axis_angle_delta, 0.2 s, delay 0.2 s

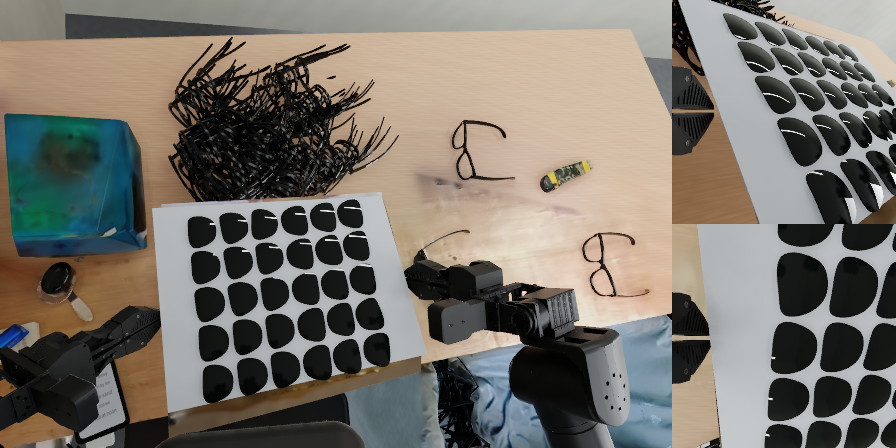R 315 -292 156, 35 30 -89, 91 11 40, 4. L 269 134 146, 51 -64 -58, -77 -4 -63, 3. Camera 161 2 900, 31 -21 -93, -8 -98 19

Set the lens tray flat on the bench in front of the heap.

right position: -1.2 1.4 -6.2; rotation: 0.21 0.81 0.54 4.0; gripper: 0.3
left position: -0.9 -1.1 -5.5; rotation: -0.57 0.76 -0.31 3.1; gripper: 0.2
